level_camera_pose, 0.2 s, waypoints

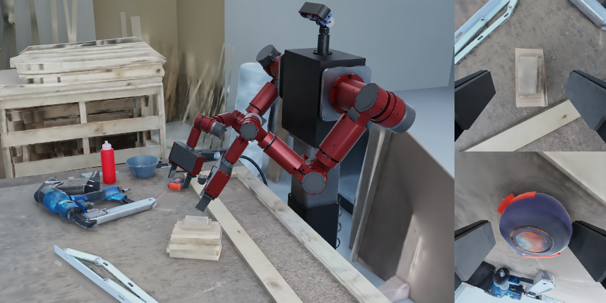R -205 856 1994, -34 94 -3, 72 24 -65, 78. L -76 700 1472, -51 86 5, 9 -1 100, 78. Camera 893, 0 34 94, 100 0 0
R449714748466594497572524435078 L481675618449586505509499600078

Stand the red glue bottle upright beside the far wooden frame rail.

R449710748465594496572524435077 L481675618449586505508499600078
